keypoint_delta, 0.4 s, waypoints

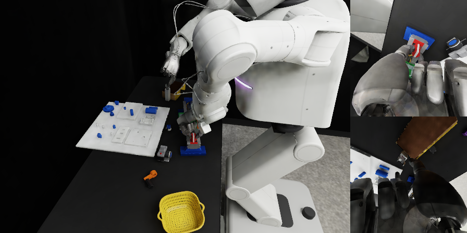R -35 609 1114, -28 95 13, 44 0 90, 48, tips -51 -67 200, -48 -124 200, -24 -78 97, -5 -82 91, 16 -87 80. L 81 629 675, 12 99 -10, -90 15 41, 18, tips -43 81 194, -43 107 195, -25 77 99, -5 79 94, 14 83 85. Camera 733, 0 61 79, 100 0 0

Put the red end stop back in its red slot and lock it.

R500500500498500495502500503t500500500i500500500 L500500500483503507516497492t497493503i498507502l500500500
